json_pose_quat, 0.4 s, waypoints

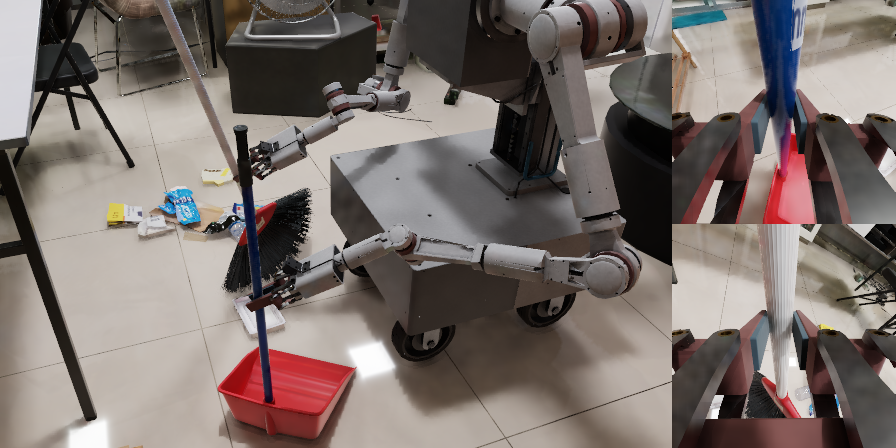R 555 -196 433, 79 -33 -51, -10 -90 43, 21. L 624 271 409, 80 -31 -51, -37 -93 -1, 19. Base. Camera 779 1176 1209, -28 -78 -56, -94 34 0
{"right": {"position": [0.555, -0.196, 0.433], "rotation": [0.219, 0.868, 0.053, 0.442], "gripper": 0.021}, "left": {"position": [0.624, 0.271, 0.409], "rotation": [0.088, 0.852, -0.167, 0.489], "gripper": 0.019}, "base": [0.000, 0.000, 0.000]}

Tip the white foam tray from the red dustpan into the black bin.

{"right": {"position": [0.555, -0.197, 0.432], "rotation": [0.217, 0.869, 0.051, 0.441], "gripper": 0.000}, "left": {"position": [0.606, 0.276, 0.409], "rotation": [0.045, 0.863, -0.085, 0.496], "gripper": 0.000}, "base": [0.000, 0.000, 0.001]}
